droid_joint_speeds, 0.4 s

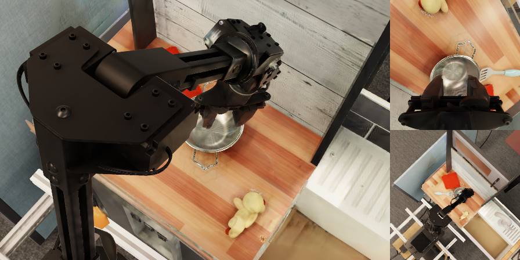R joints -2 14 29 17 54 -59, 277 24 75, -9 21 -97, -71 67 21, 36. Camera 0 -132 660, 36 26 -89, 59 -81 0

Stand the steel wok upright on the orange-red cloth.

[-0.12, 0.17, -0.16, 0.02, 0.04, 0.39, 0.37]
